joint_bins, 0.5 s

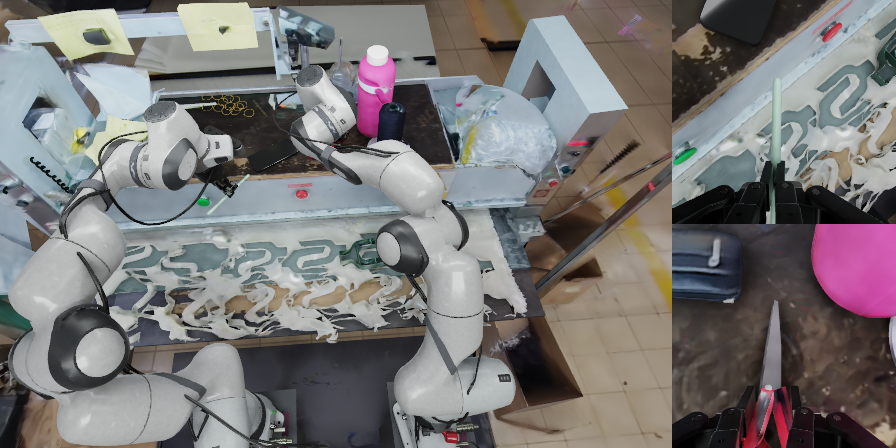R joints 1 43 32 -60 -39 107 61, 777 -39 371, 30 -17 -94, -49 -87 0, 33. L joints -81 -34 72 -115 27 111 22, 554 270 418, 13 -16 -98, -64 -77 4, 6. Camera -133 4 1296, 53 -3 -84, -7 -100 -1

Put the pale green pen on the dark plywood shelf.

128 128 128 128 128 127 127 17 62 130 191 171 126 123 139 0
